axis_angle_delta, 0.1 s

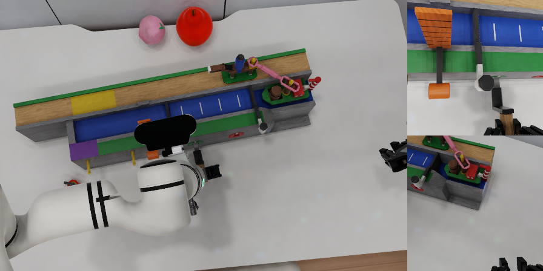R 292 -315 171, 31 14 -94, 41 -91 0, 19. L 305 35 82, 20 -17 -96, 8 -98 19, 17. Camera 165 48 932, 25 -3 -97, -12 -99 0

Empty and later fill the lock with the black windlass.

right position: 0.0 0.0 0.0; gripper: 1.8
left position: -0.5 0.0 0.1; rotation: 0.32 -0.33 -0.89 0.2; gripper: 0.0
